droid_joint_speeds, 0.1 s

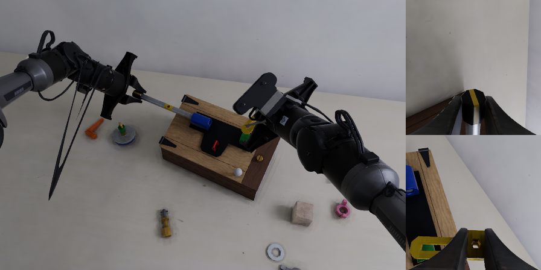R joints 25 95 -66 4 9 -42, 439 -98 238, 76 36 -55, 64 -58 51, 14. L joints 0 123 -95 -35 43 -48, 523 209 122, 45 -40 -80, 79 -24 56, 20. Camera 9 -63 697, 59 12 -80, 20 -98 0

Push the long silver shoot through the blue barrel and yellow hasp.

[0.06, 0.56, -0.64, 1.42, 0.71, -1.62, 1.00, 0.00, 0.00, 0.00, 0.00, 0.00, 0.00, 1.00]
